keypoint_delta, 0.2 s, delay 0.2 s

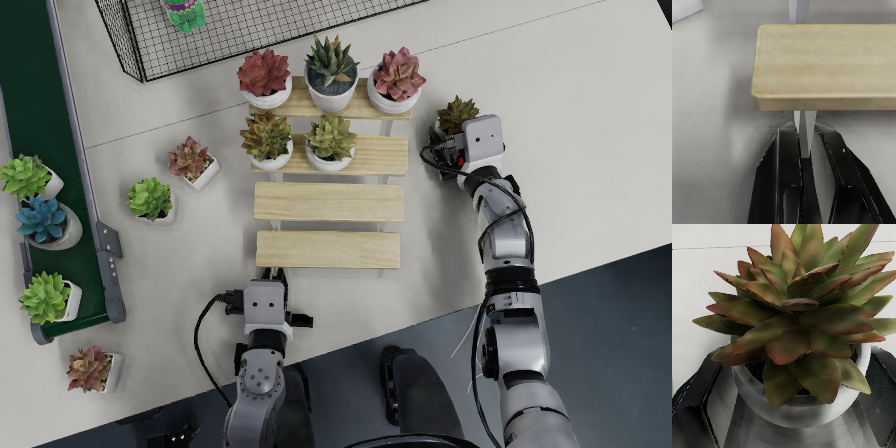R 174 812 340, -26 39 88, 96 1 28, 58. L -86 815 125, 3 43 90, 100 1 -3, 8. Camera 825, 0 97 23, 100 0 0

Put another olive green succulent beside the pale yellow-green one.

R523413476486498475398497471 L500500500492500500508500500
